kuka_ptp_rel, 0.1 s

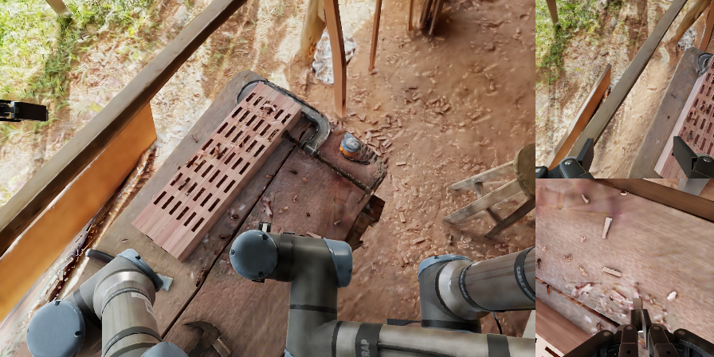R joints -2 -88 -122 -62 78 -179, 204 6 134, 20 -4 -98, -98 5 -21, 10. L joints -44 -54 -111 -86 71 41, 371 467 413, 45 -1 -89, 2 -100 2, 88. Camera 41 0 1004, 37 1 -93, 7 -100 2

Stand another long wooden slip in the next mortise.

R: PTP_REL {A1 -0.48, A2 0.46, A3 -0.58, A4 2.78, A5 -0.04, A6 0.94}
R: GRIP(0.1)
